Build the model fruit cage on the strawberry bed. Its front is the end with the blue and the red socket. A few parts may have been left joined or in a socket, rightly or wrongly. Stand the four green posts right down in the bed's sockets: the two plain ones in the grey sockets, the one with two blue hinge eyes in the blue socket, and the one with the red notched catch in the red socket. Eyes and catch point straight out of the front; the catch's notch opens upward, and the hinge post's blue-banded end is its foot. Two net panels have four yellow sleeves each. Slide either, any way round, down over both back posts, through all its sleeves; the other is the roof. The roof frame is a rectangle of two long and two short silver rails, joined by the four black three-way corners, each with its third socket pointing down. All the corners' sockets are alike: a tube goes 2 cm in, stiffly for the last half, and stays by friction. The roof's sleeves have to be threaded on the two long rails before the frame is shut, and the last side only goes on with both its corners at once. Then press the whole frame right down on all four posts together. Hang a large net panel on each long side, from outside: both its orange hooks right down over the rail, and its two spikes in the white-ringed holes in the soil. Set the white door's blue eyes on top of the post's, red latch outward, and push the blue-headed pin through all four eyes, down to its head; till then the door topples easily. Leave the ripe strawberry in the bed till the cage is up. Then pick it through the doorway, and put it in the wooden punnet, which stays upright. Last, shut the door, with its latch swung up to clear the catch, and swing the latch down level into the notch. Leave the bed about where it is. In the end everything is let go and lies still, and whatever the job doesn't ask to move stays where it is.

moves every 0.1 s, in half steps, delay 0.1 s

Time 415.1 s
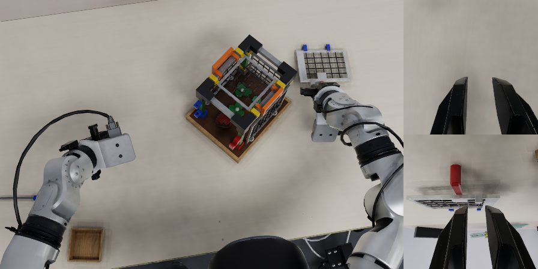C573 R559722340498579561400499499016e573676271 L451712306528582551522546414023e433664238

R498494504 L368566409449512555500
R498498502 L366554405445508555500
L364542405443506553500
L385528421452504544500
L406520435459502534500e501518506
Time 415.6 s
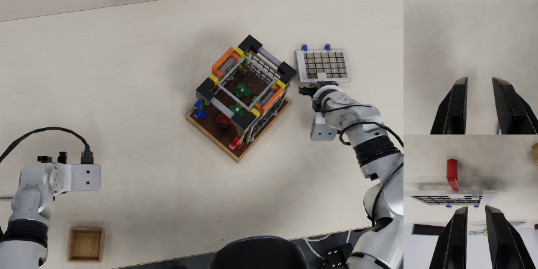C573 R558721340498578562400500498016e572675271 L426723289497599515500515401023e433663237

L444512458474500520500e500516502
L466502481489498511500
L482496494497498506500
L489500493
L491502491
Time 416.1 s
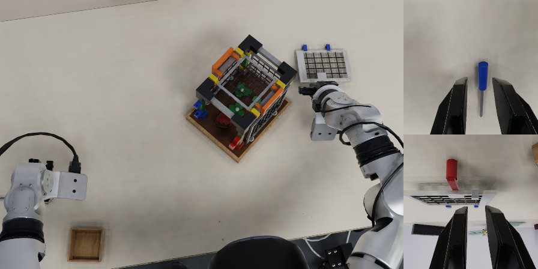C573 R558721340498578562400500498016e572675271 L418725283486599502498501400023e434665238

L491500491
L491500493
L492500495
L494500495
hold
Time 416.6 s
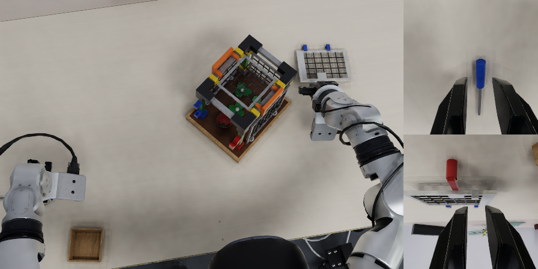C573 R558721340498578562400500498016e572675271 L417726282485599500498500400023e433666238

hold
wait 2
L498516500500498500505
L496530502502496500505
L494534501
L494532499
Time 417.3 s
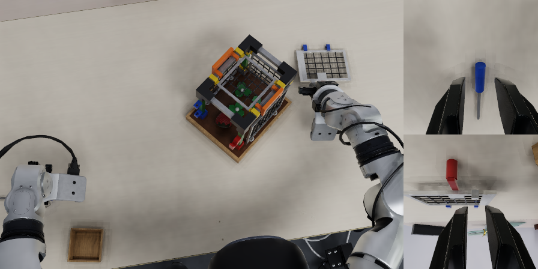C573 R558721340498578562400500498016e572675271 L416728282485599501499501400028e434667239

L494526497
L496522498
L498514498
L500510498
L500506498
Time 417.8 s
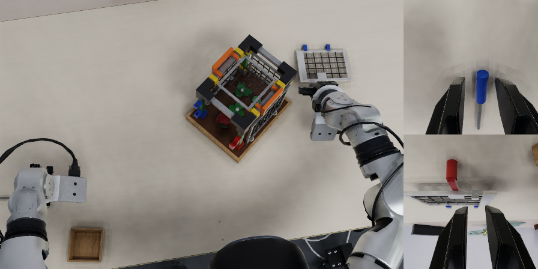C573 R558722340498578562400500498016e572675271 L415732282485599501500502400028e434669240

L500506498
L500506498
L500504498
L500502498
hold
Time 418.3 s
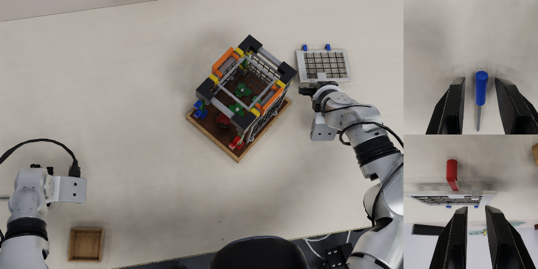C573 R558722340498578562400500498016e572675271 L415733282485599501500501400028e434669240

hold
hold
R499510510 L500500500500500500472
R500522518 L500500500500500500472
R508526523 L502500500500500500485
R512518523 L500500500500500500490
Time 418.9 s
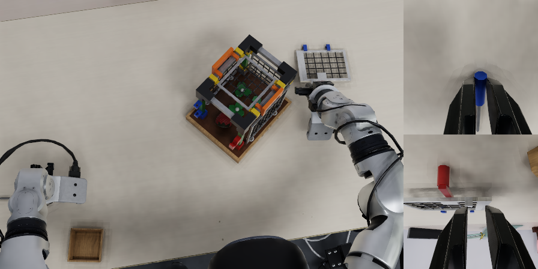C573 R557725342497579561400499497016e570676272 L415733282485599501500501400010e434669240

R512512519 L500500500500500500491
R511508515 L500500500500500500491
R511502509
R509498507
R504494504
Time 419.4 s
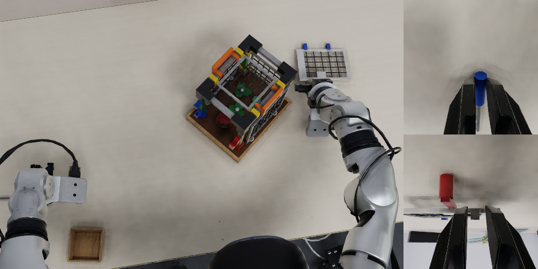C573 R558728344498579561400499498016e565677274 L415733282485599501500501400010e434669240

R504494504
R502494504
R502494504
R504496502
hold
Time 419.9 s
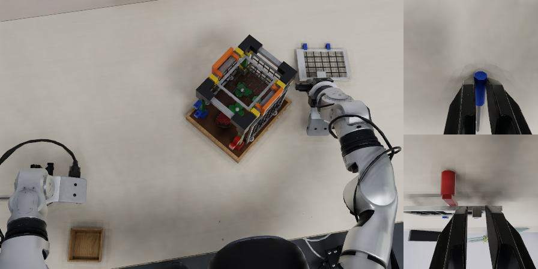C573 R558728345498579562400500498016e565677275 L415733282485599501500501400010e434669240

hold
hold
R502498500500500500484
R502498500500500500484
R502500500500500500494
R502500500500500500494
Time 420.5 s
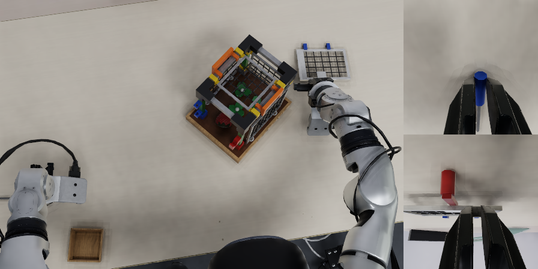C573 R558728345498579562400500498008e565677275 L415733282485599501500501400010e434669240

R502500500500500500494
R502484498 L500486500
R502470498 L502472500
R501450492 L507448507
R499438486 L511432511
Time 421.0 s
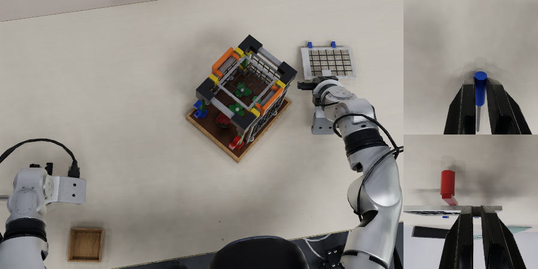C573 R561723344500578562400502498008e567675274 L415729282483599500499499400010e434668239

R495456487 L513452511
R485482493499496506494 L510478505
R484496498 L506494503
R490496501 L504494504
R494498499 L502494504
